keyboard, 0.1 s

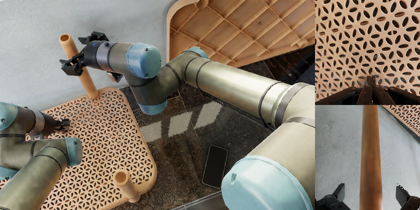R -258 612 459, -77 47 44, -50 0 -87, 88. L -347 877 306, 17 96 22, -96 21 -20, 0. Camera 1023, 0 91 42, 100 0 0

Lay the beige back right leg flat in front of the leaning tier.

R> x4
